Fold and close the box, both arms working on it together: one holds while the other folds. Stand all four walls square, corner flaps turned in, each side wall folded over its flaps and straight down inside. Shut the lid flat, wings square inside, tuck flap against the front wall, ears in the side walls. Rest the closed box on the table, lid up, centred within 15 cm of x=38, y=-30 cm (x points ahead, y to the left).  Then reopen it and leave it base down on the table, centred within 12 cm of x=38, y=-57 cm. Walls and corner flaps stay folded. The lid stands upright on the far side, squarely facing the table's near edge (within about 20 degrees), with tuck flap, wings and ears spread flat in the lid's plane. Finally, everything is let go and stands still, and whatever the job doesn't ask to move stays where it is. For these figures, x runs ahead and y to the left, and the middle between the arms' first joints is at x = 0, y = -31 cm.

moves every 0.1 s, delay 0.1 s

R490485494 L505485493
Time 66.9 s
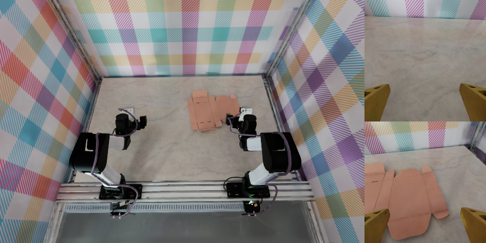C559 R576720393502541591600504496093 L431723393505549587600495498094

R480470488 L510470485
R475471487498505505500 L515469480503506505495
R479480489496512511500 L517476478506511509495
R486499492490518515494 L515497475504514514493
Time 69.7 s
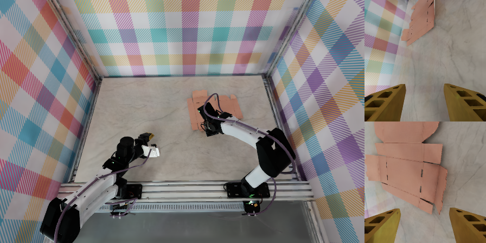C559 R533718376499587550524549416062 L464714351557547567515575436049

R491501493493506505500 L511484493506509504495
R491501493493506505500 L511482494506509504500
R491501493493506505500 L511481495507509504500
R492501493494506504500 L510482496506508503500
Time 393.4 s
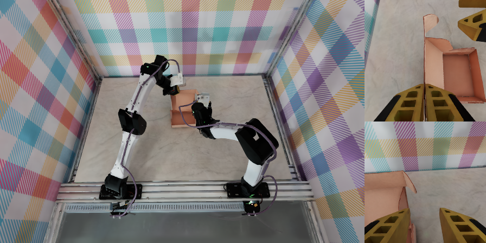C559 R524702405506531595600498494037 L494701417560579512506511401001

R488499519501497501500
R490505518
R492510517
R491509517
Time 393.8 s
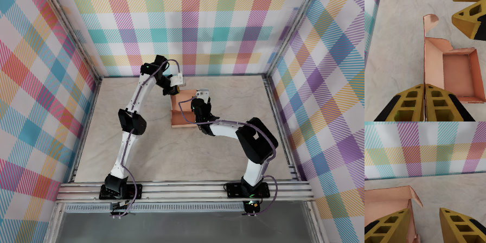C559 R522699408504529596600500496037 L494701417560579512506511401001

R491508517
R491507516
R491508512
R491509510
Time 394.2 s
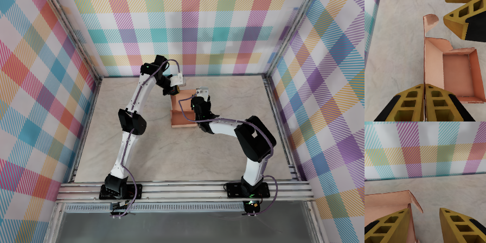C559 R522699411504529596600500496037 L494701417560579512506511401001

R491509509
R491509509
R491509508
R493508506
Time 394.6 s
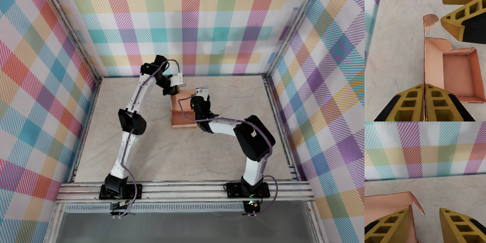C559 R521699412503529596600500496037 L494701417560579512506511401001

R496505503
R498500502
R499498501
hold
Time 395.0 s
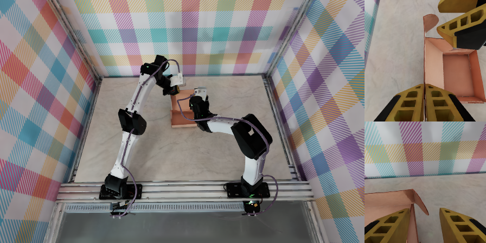C559 R520701413503530595600500497037 L494701417560579512506511401001

hold
hold
R499502503497498501488
R499505505495497501488
R499506505494497501494
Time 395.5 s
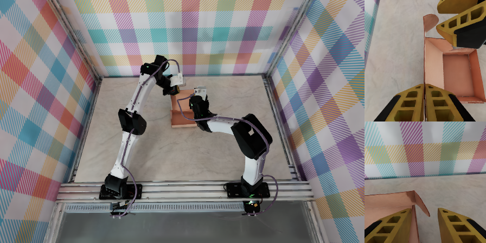C559 R520700414501530596600501498029 L494701417560579512506511401001

R499511500494499499491
R496515496494499499491
R494515494495500499492
R493512494495500499500
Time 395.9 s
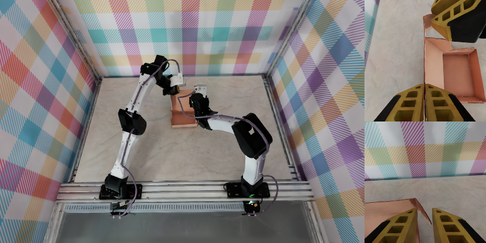C559 R519700416500531595600501500017 L494701417560579512506511401001

R493509494496500499500
R494507493497500500500
R496508494497501499500
R499508494497501499500
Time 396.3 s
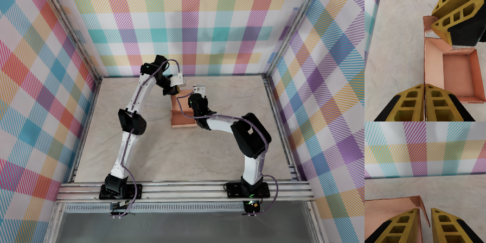C559 R518701415499532595600501501015 L494701417560579512506511401001

R500508495497501499500
R500508495497502499500
R500508495497502499500
R500507495497501499500
R502505497498502499500
